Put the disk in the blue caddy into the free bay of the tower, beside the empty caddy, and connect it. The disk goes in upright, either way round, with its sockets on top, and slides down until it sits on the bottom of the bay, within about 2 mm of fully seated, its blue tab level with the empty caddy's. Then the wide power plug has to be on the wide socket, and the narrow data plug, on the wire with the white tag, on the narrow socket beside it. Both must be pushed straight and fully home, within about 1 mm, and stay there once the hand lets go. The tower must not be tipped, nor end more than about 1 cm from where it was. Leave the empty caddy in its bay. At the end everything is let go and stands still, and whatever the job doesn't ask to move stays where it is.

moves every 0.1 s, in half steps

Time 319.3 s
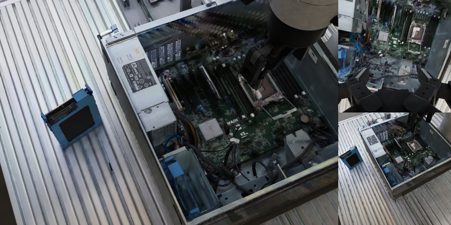C563 R545643340501600501581499558085e640564408

R470506500500514500500
R441512501500528500500
R447510501500520500500
R449510499500520500493
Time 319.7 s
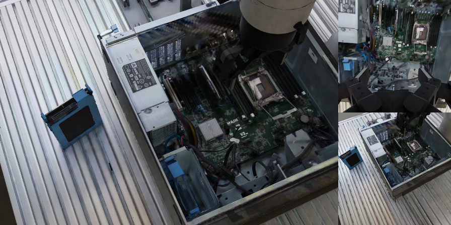C563 R536645340501600501589499545084e634560402

R447506501499530502493
R448508503500524500500
R443514499501522498500
R442508497500528500500
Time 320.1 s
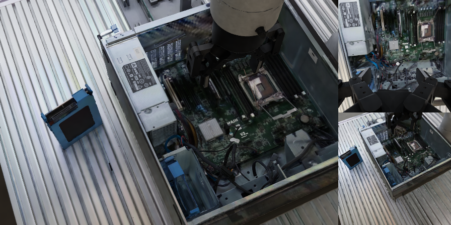C563 R525647340500600500596500527078e627558397

R449506501500522500500
R447512501501522498493
R442510497500530500493
R449508499500522500500
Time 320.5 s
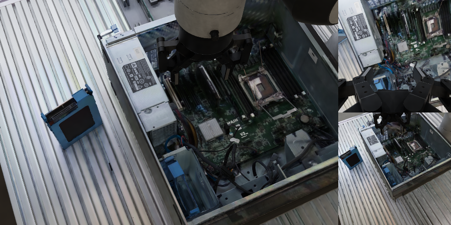C563 R514649341501600500600499509071e618556391

R445512500500522500500
R441510499500530500500
R448506499500522500500
R446512498501522498494
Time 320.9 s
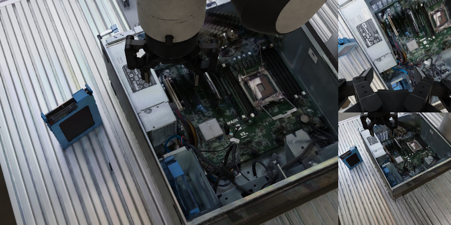C563 R503652341501600500600499491070e608555386

R443510499500530500494
R449510501500522500500
R445516500500522500500
R444516497499530502500
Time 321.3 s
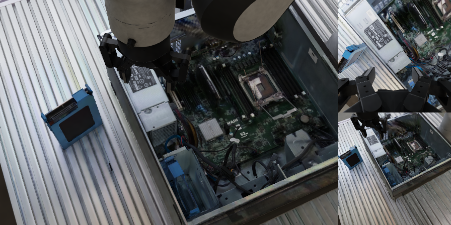C563 R492654341500600500596500471065e599556383

R449512499500522500500
R447518501501522498493
R444518497500530500493
R451514500500522500495
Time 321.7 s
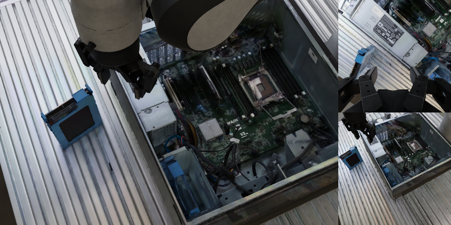C563 R481658341500600500589500454058e589559379

R449522499500522500500
R444522497500530500500
R449518499500522500500
R449524501500522500493
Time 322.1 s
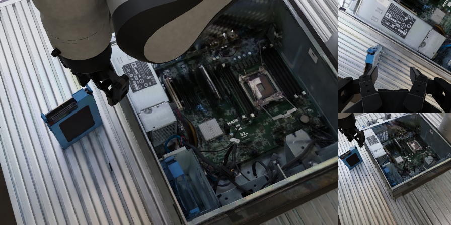C563 R471663342500600500579500439056e579563376

R451520500500528500493
R454520499500522500500
R461524497501510498500
R469516498
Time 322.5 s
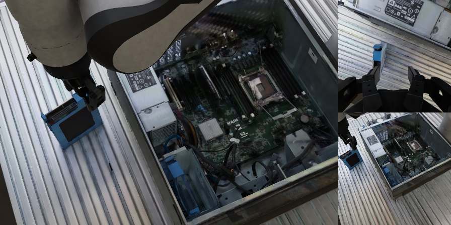C563 R462667341500600500571500430050e572566374

R470510500500502500500
R476512502
R481510500
R484508497498502499500
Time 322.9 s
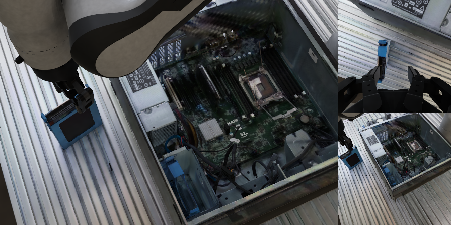C563 R458669342500600500570500429050e568569373

R486508497
R485508501
R485508501
R487506500
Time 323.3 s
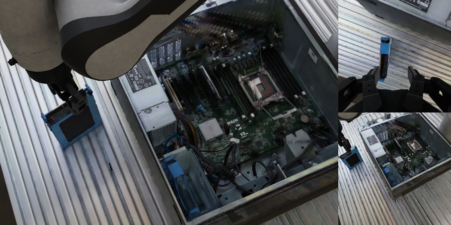C563 R455671342500600500570500428050e565571372

R494504500
hold
hold
hold
R494518513500506500500
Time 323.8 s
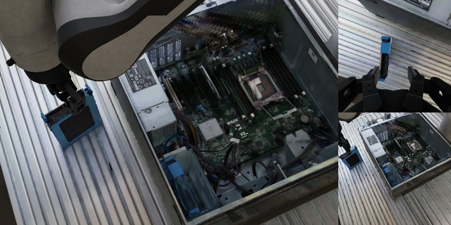C563 R455671342501600500569499428050e564571372

R487536525500512500500
R486550529500514500500
R492544518499510502500
R495530507499506502500
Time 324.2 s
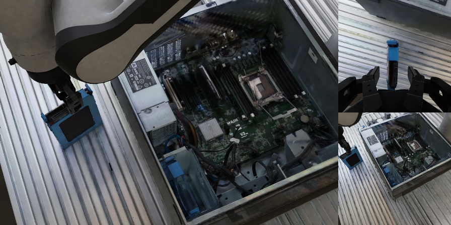C563 R452680347500600500563499423050e561574372

R499514502
R499514502
R497516501
R500520500
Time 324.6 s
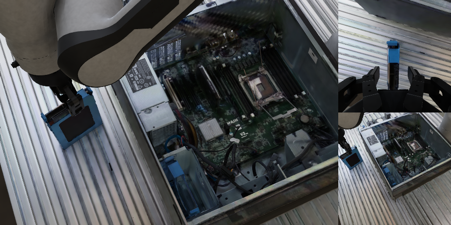C563 R452683347500600500563499422050e560574372

R500520500
R500516500
R500514500
R498516499
